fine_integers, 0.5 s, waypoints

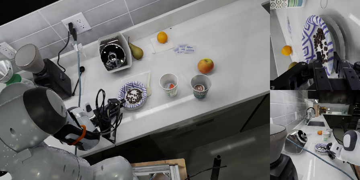R 387 -20 43, 57 -67 -47, -32 35 -88, 24. Camera -46 -298 925, 48 20 -85, -5 -97 -26
38704,-1995,4325,-8522,22788,-13725,2445

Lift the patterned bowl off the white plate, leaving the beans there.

39322,-2207,3451,-8398,22934,-13617,2418
